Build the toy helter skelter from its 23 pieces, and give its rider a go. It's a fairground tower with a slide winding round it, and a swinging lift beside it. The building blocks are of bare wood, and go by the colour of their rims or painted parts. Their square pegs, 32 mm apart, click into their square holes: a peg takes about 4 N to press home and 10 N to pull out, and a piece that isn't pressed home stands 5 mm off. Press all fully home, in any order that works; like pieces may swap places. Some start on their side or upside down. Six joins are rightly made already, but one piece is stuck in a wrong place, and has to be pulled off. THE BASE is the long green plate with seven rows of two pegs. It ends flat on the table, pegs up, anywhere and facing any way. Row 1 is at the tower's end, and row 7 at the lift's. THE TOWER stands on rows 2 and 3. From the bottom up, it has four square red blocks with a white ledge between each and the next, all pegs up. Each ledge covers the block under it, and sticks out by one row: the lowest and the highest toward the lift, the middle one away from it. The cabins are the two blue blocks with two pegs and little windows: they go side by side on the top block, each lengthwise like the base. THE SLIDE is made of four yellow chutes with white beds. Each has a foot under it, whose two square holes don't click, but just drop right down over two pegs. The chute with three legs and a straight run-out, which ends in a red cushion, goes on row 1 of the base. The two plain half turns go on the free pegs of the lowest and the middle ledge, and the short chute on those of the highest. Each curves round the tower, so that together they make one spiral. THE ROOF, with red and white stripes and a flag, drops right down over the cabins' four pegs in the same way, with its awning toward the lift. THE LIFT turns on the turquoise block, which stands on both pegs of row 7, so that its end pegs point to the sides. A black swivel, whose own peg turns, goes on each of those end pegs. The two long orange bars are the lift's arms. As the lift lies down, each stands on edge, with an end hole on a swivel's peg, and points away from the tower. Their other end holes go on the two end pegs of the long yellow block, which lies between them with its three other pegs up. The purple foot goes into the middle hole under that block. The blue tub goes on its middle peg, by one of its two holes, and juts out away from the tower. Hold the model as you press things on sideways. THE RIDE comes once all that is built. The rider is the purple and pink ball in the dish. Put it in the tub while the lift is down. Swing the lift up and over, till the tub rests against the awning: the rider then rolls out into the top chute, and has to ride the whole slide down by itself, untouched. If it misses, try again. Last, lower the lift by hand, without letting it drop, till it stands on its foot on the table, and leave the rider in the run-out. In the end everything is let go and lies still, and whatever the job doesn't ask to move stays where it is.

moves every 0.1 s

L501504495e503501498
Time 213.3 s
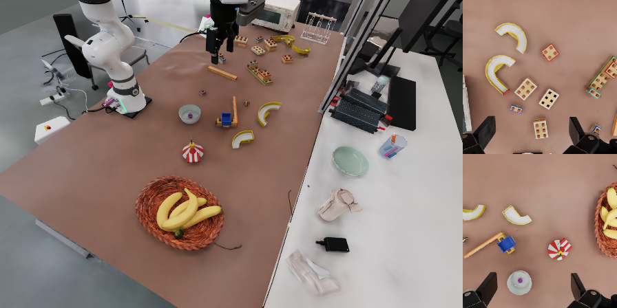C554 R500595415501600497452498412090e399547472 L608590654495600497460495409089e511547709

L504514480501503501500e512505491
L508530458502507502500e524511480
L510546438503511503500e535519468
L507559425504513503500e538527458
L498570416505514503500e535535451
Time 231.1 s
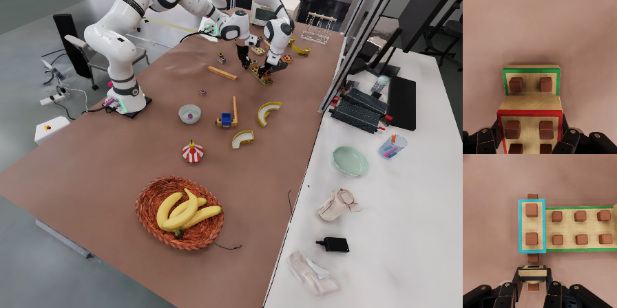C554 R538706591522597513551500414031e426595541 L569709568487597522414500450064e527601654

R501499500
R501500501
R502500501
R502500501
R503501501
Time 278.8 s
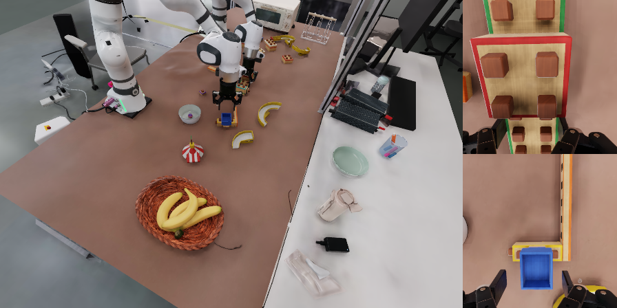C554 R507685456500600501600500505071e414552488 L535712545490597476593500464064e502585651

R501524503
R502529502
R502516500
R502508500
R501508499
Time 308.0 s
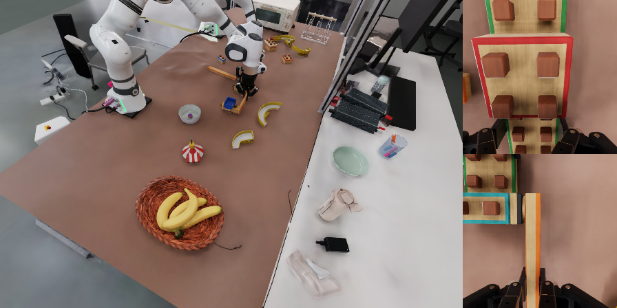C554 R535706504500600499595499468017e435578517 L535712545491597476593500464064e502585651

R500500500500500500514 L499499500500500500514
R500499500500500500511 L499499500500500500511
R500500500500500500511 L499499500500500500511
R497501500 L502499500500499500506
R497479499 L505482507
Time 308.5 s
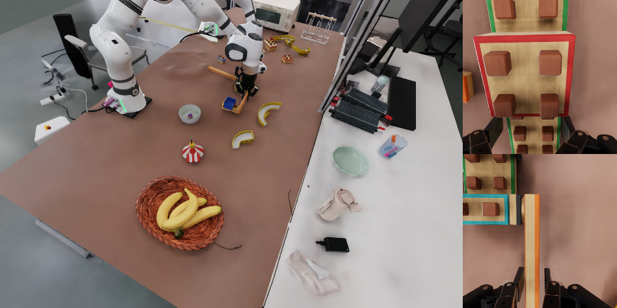C554 R536705504501600499595499468028e434577517 L535711545491597476593500464075e501584652

R498456499 L502464512
R496447498 L495466516501504500500
R494459496 L491483516502507500500
R496471495 L491498512502508499500
R497483498 L494498506501505499500
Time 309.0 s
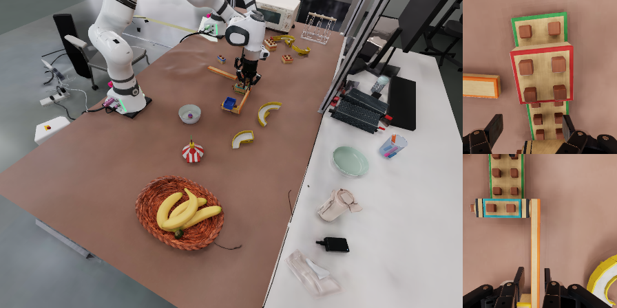C554 R535684503501600499595499468028e427568514 L532701551489597478590501456075e500575658

R496477498 L495494506501506500500
R496473495 L494497509502510500500
R496463496 L492497510502512500500
R497476498 L495496506501507500500
R496480495 L496497506501507500500
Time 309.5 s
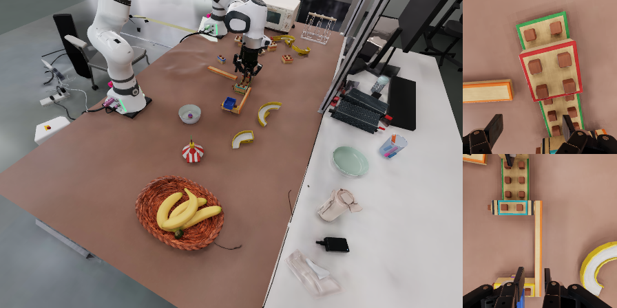C554 R534671502501600500595499468028e421561510 L528699554486597483582502442075e500573660

R495477493 L495499507502510500500
R494463493 L492497508502512501500
R488465487 L492496508502513501500
R485475480 L493497508502513501500
R485482481 L494498507502511501500
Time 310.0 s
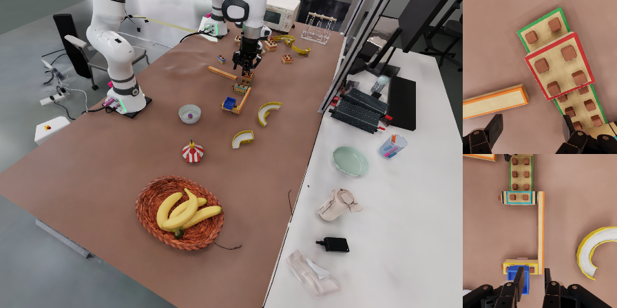C554 R530656495501600499595499468028e415555504 L524698558481598490567505426075e501572661

R483486479 L493497506501513502500
R479491475 L493497508501516502500
R483497480 L496498506501511502500
R486499481 L495498505501511502500
R485501479 L493499507501516502500
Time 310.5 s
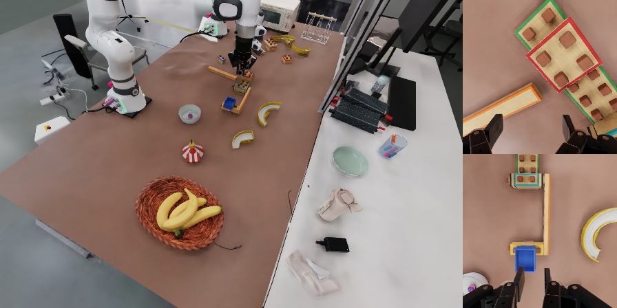C554 R521653485500600499595500468028e408550496 L520697561476597496545508411075e503572661

R482504475 L492498507501518503500
R482503477 L494498507501517504500
R486506482 L494499506501517504500
R488509484 L494499506500518504500
R491511487 L494499505500518505500
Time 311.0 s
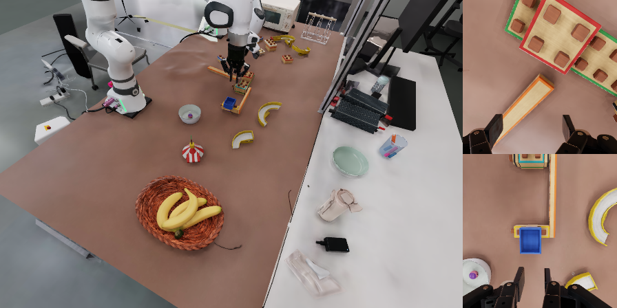C554 R514656474500600499595500468028e403547489 L516696565469595506513511401075e505573660

R492511489 L495499506500517505500
R494512492500500500500 L497500505500517505500
R496512494 L495500504499517506500
R499508497 L497500502500510504500
R500507497 L499500502500509503500
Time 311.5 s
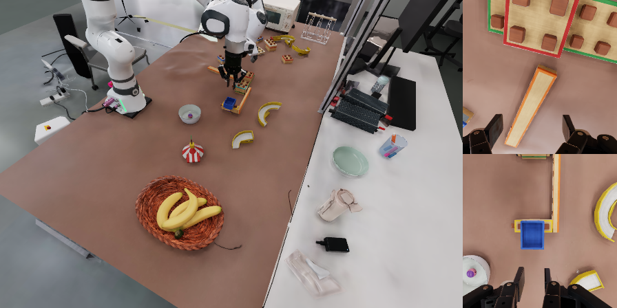C554 R511661471500600499595500468028e403547489 L513696567463592514485509402075e508576659

R499507497 L498500503499512504500
R499507497 L497500502499510504500
R499507497 L500502502499509504500
R500507497 L499502502499512505500
R499507497 L499502501499511504500
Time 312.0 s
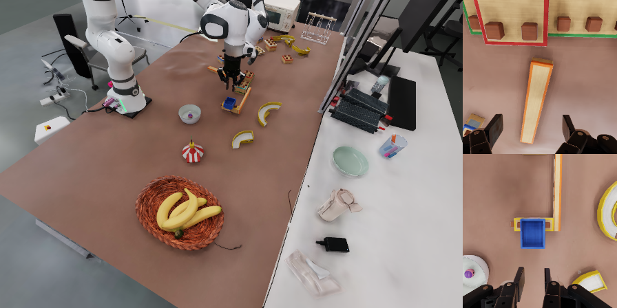C554 R511664470500600499595500468028e404548490 L512696568459589520465505407075e511579657

R500504498 L500504501499512505500
L498504502498515507500
L500502500499509505500
L503501499
hold
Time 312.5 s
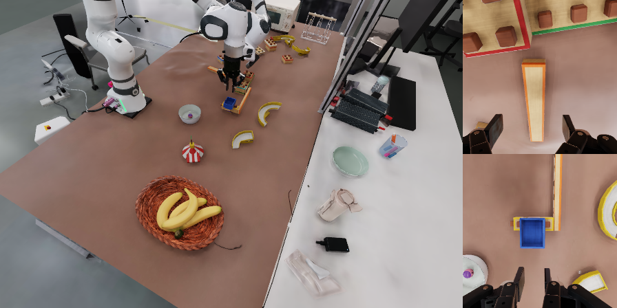C554 R510665470500600499595500468028e404548490 L511697568456586524451499413075e513584655

hold
hold
hold
hold
hold
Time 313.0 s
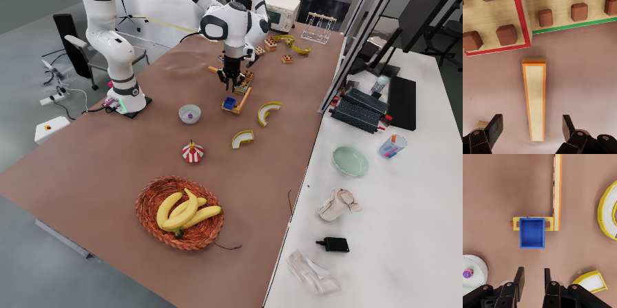C554 R511665470500600499595500468028e404548490 L511697569456587524451500413075e513584655

L494510503500500500475
L489519505500501500475
L487522506500501500477
L493512502500500500488
L496507501
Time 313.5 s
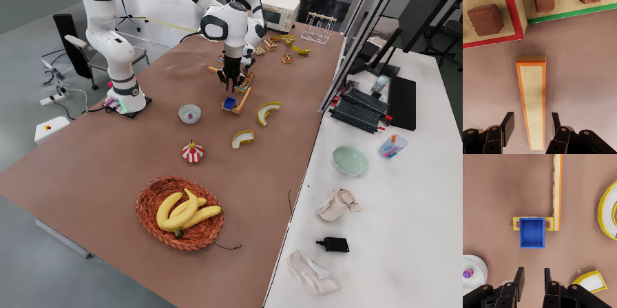C554 R511665470500600499595500468028e404548490 L507704571457586525450500413049e512584655

L496508502
L494511503
L495510501
L497507500
L497506500
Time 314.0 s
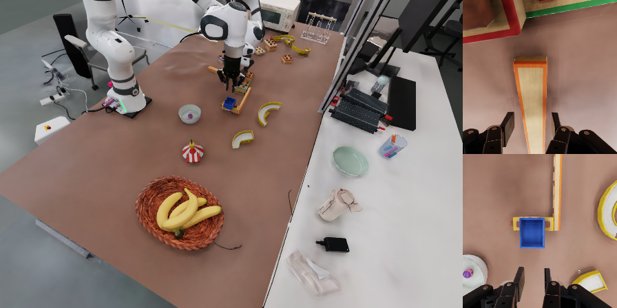C554 R511665470500600499595500468028e404548490 L505708572457586525451501413049e512585654

L496507501
L496507501
L497505500
L499503499
hold
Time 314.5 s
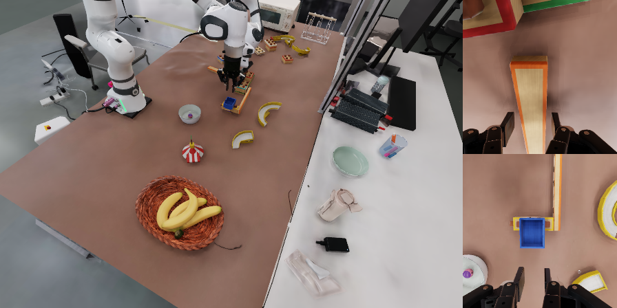C554 R511665470500600499595500468028e404548490 L504710573457586525451500413049e512585654

hold
hold
L499500499500500500460
L500500499500500500460
L500500500500500500460
L501500500500500500464
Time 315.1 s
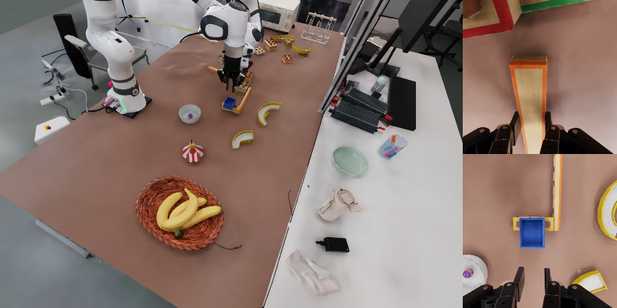C554 R511665470500600499595500468028e404548490 L504710572456586525451500413032e512585654

L500500500500500500469
L500500500500500500469
L504478500498499499469
L507456500497498499490
L513441502493496498490
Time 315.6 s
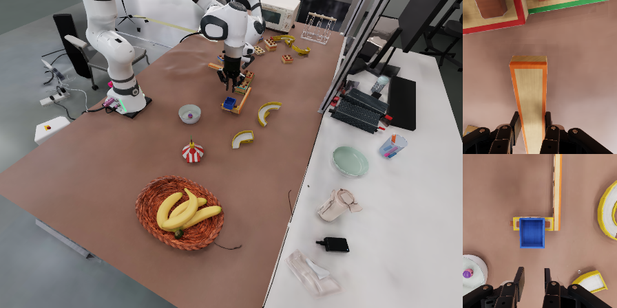C554 R511665470500600499595500468028e404548490 L506699571457588520452497412032e511579658

L517446505490494498490
L519458505488493498490
L518459504489493499490
L519463502489493499490
L522469502489493499490
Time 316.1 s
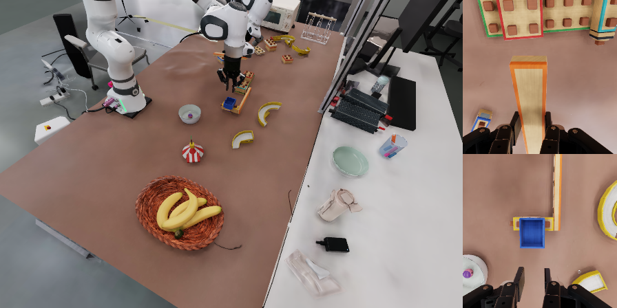C554 R511665470500600499595500468028e404548490 L517676572459591497464481409032e509561675

L526482504488493499490
L527488503488493499490
L526496503488493499490
L524499503489493500490
L521500502488493500490
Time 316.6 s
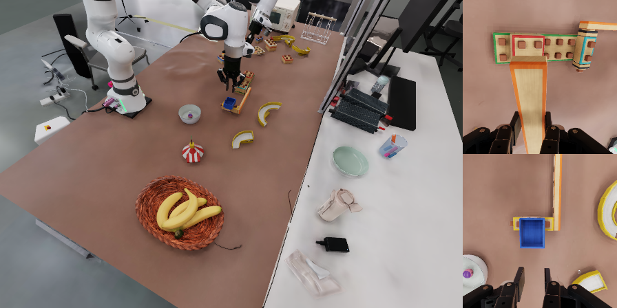C554 R511665470500600499595500468028e404548490 L532671573463589473475462411032e509555684

L520500501488494500490
L517499501488494501490
L516499501488494501490
L515499501488493501490
L510499502489494501490
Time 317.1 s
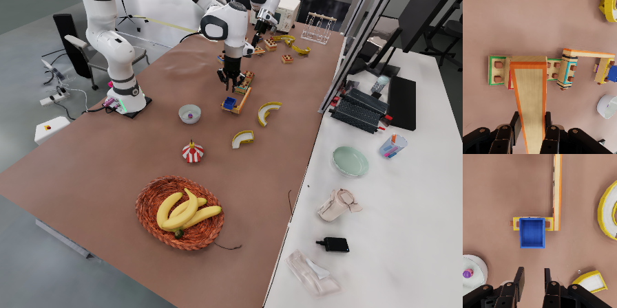C554 R511665470500600499595500468028e404548490 L541671573467580450486444419032e510553688

L505499501493497501490
L505499501493497501490
L506498500493496501490
L506500501492496501490
L502499501496498500490
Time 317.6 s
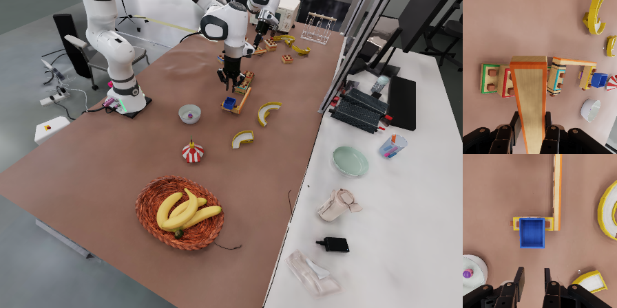C554 R511665470500600499595500468028e404548490 L545671573469573439492434425032e511553690

L503498500494497500490
L505498501492496501490
L506500502492496502490
L502500501496499501490
L499499499
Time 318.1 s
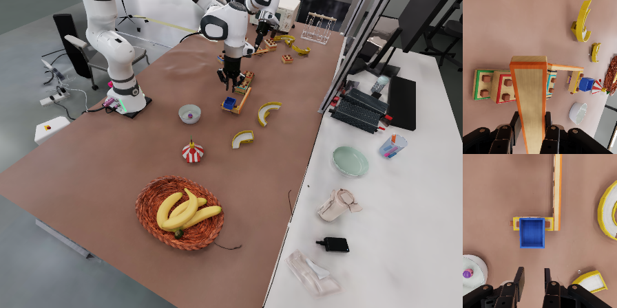C554 R511665470500600499595500468028e404548490 L547671574471566431496427432032e511553690

L498499499
hold
hold
R501500500e501500501
R501500502501501500500e501501501
R502500504501503500500e501501501
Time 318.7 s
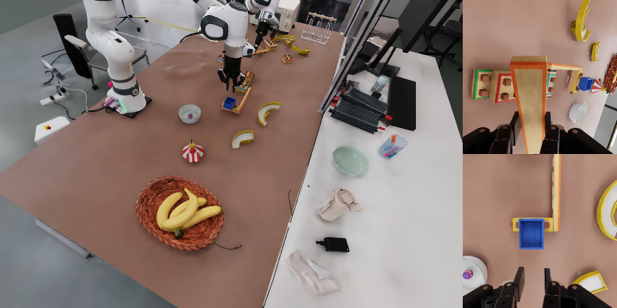C554 R511665470500600500594500467028e405548490 L547671573471566431496427432032e511553690

R502500505502506500500e501501501
R503501507502508499500e501501501
R504501508502509499500e501501501
R505502511502511499500e502501501
R505502512502512499500e502501502
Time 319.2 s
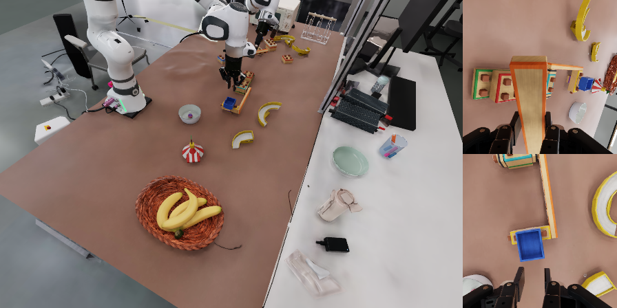C554 R513666474502600504587500451028e405548491 L547671573471566431496427432032e511553690

R506502513502513499500e502501502
R507502515503515499500e503501502
R508502515504517499500e503502502
R508502516504518499500e503502503
R508502518504519499500e503502503
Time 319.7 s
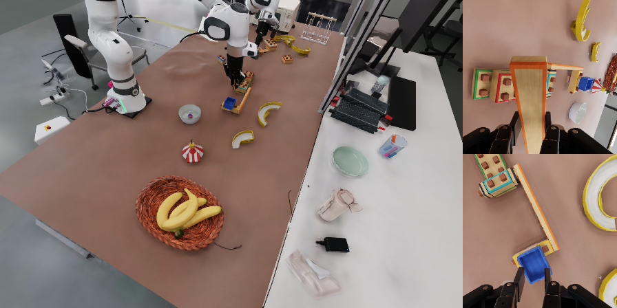C554 R516667483506599509568503427028e407549492 L547671573471566431496427432032e511553690

R508503520505520500500e504502503
R508503519506521500500e504502502
R509503520506523500500e505502502
R509503522506524501500e504502502
R509504523506524502500e505503502
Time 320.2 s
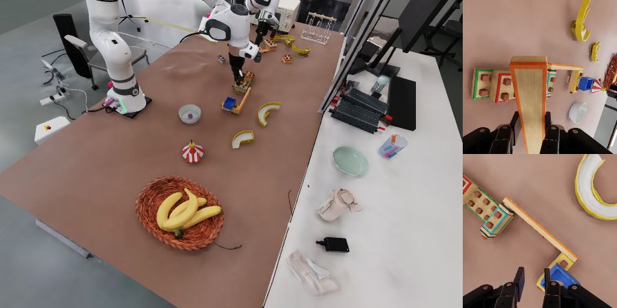C554 R520668492510598516536511407028e409550493 L547671573471566431496427432032e511553690

R510503522507524502500e506503502
R510502523508525502500e505502501
R509502524508526503500e505502501
R509503524508527504500e505503502
R510502525509527505500e506503502
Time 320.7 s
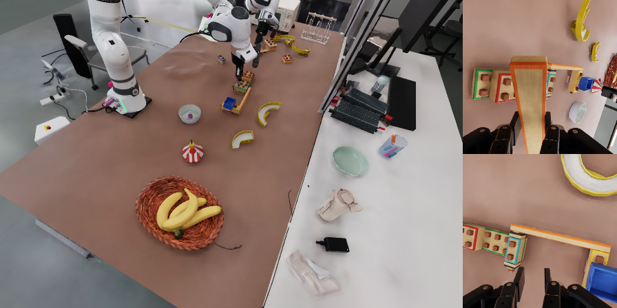C554 R525670506514596525482527405028e412552494 L547671573471566431496427432032e511553690

R510502525510527505500e506503501
R509502524510527506500e506503500
R508502524510528507500e505503500
R509501525510528507500e505503501
R509501524511527508500e505503501
